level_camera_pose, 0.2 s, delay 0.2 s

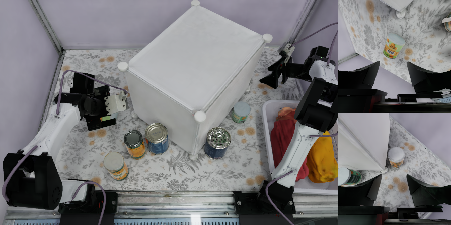R 395 853 687, -77 38 52, 57 4 82, 78. L -283 813 487, 17 88 45, 21 41 -89, 86. Camera 945, -2 86 51, 100 2 0
R599713422423538552557504582078 L429703372517588545521541411086

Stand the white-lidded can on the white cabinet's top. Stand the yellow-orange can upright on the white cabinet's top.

R595712430413522545546503589077 L427708378506597523487524404086
